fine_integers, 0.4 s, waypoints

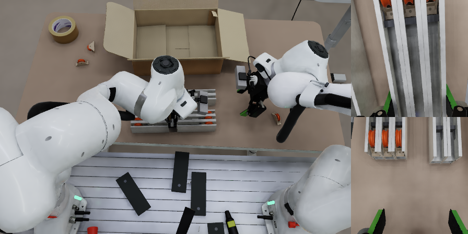R 330 -226 60, -2 44 -90, 100 6 0, 88. L 267 13 36, 0 -5 -100, -100 -6 0, 64. Camera -196 -9 1026, 43 1 -90, 4 -100 0
33013,-22642,6019,-19017,-20267,-4428,8820,26687,1340,3580,22594,-21257,530,6431

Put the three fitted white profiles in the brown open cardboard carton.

33014,-22634,6021,-19022,-20261,-4425,8779,28279,1295,9688,22589,-21276,560,2457
